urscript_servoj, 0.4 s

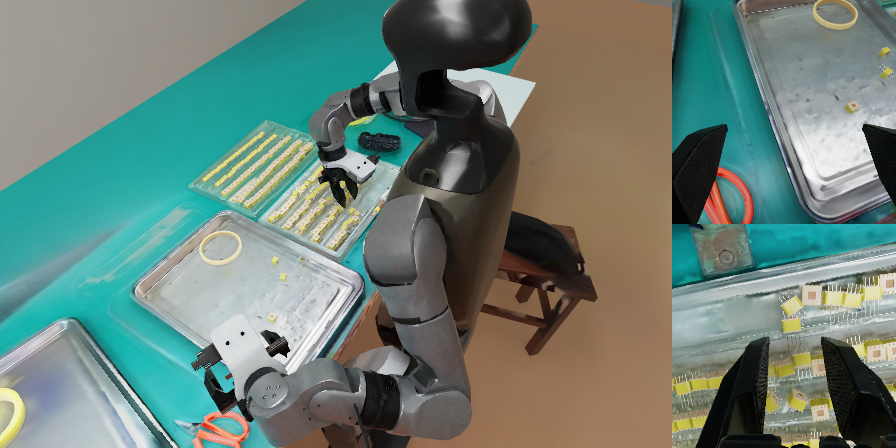R joints -72 -42 82 44 -7 -64 70, 230 -145 53, -35 6 -94, 18 98 -1, 30. L joints 25 22 52 -35 -9 41 -70, 165 277 132, 76 -31 -58, -34 -94 5, 82. Camera -101 438 714, 35 -57 -74, -85 -53 0
servoj([-1.2598, -0.7334, 1.4350, 0.7722, -0.1150, -1.1162, 1.2227]) # right
rq_move(162) # right
servoj([0.4419, 0.3767, 0.9137, -0.6163, -0.1656, 0.7201, -1.2303]) # left
rq_move(0) # left

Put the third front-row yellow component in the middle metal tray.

servoj([-1.2049, -0.6848, 1.4256, 0.8385, -0.2525, -1.1188, 1.1001]) # right
rq_move(161) # right
